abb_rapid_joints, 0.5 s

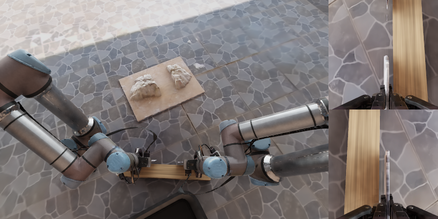R joints 179 -109 146 -132 -103 -175, -71 -165 91, 23 8 -97, 97 -11 22, 6. L joints -42 -108 144 -126 -75 -215, -41 115 95, 20 -17 -97, -97 10 -22, 6. Camera -229 -6 1059, 45 -2 -89, -6 -100 -1
T_ROB_R: MoveAbsJ [179.4,-109.4,145.9,-131.6,-103.1,-174.8], vmax, fine, tool0;
T_ROB_R: g_MoveTo 6.2;
T_ROB_L: MoveAbsJ [-42.4,-108.3,144.2,-125.9,-74.8,-214.6], vmax, fine, tool0;
T_ROB_L: g_MoveTo 6.3;

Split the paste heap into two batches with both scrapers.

T_ROB_R: MoveAbsJ [182.9,-106.3,145.4,-133.2,-104.7,-171.3], vmax, fine, tool0;
T_ROB_R: g_MoveTo 34.8;
T_ROB_L: MoveAbsJ [-45.1,-106.8,144.4,-126.1,-73.9,-217.6], vmax, fine, tool0;
T_ROB_L: g_MoveTo 35.2;
